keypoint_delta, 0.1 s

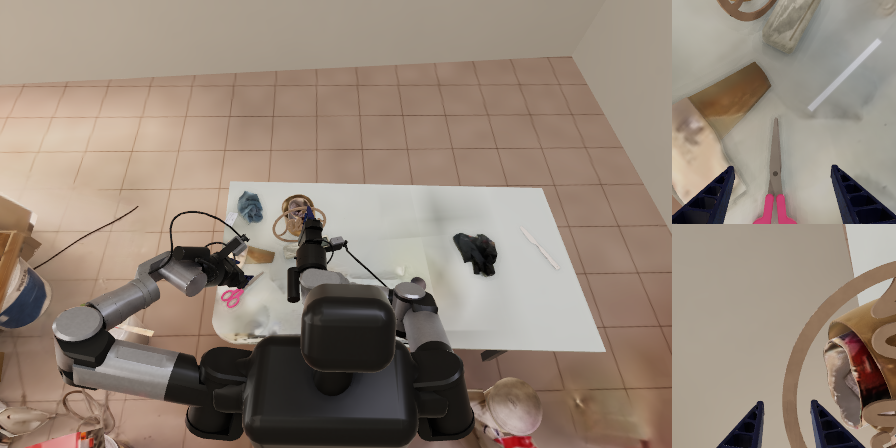R -71 1109 664, -2 20 98, -28 94 -20, 31. L -259 1153 484, 41 82 41, 71 0 -70, 65. Camera 1286, 1 87 49, 100 -2 0

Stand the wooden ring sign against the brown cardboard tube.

R502491467499495502496504499 L500500500503500497497500503
